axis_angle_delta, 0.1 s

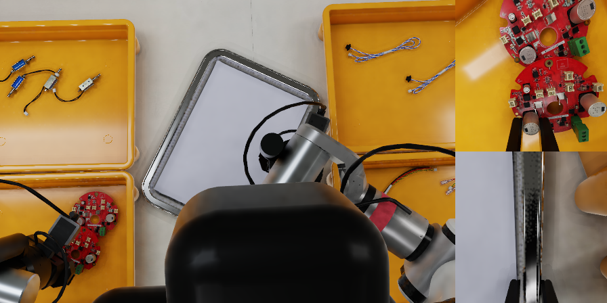R 283 -122 29, 12 -7 -99, -47 -88 0, 19. L 128 334 46, 29 -19 -94, -55 -84 0, 15. Camera 141 9 1105, 16 -1 -99, -4 -100 0

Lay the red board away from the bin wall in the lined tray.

right position: 0.0 0.0 0.0; gripper: 0.0
left position: 0.1 0.1 4.2; rotation: 0.56 -0.71 -0.43 0.2; gripper: 0.0
